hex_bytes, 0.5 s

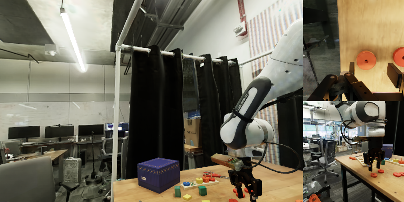R 362 325 637, 1 100 -1, -25 1 97, 53. Camera 369, 1 -14 99, 100 5 0

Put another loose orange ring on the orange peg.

7FA7F8852800800800600
